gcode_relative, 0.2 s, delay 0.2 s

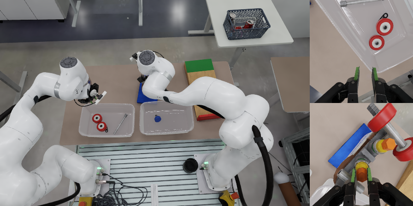R 485 13 226, 35 1 -94, 60 -77 22, 22. L 354 333 208, 0 0 -100, -78 62 0, 27. Camera -146 5 1179, 43 -3 -90, -5 -100 1

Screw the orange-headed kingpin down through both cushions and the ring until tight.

T1 G91 G1 X0.7 Y0.1 Z-0.2 A2.4 B-0.3 C-7.7 S0.0
T2 G91 G1 X0.0 Y0.0 Z0.0 A0.0 B0.0 C0.0 S27.2
